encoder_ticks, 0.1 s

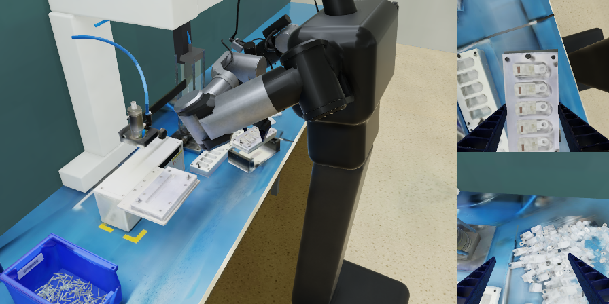R joints -10 -9 -6 -138 -14 88 -94, 434 -221 164, 78 12 -61, 17 -98 2, 103. L joints -62 33 -60 -119 65 86 103, 235 -32 87, -7 -30 -95, -97 24 0, 71. Camera -213 960 798, 39 -71 -58, -88 -48 0
1933,1951,1979,482,1883,3047,982,103,1345,2427,1367,699,2793,3031,3215,71

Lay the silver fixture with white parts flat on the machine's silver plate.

1933,1951,1979,482,1883,3047,982,103,1346,2430,1369,696,2794,3030,3216,55
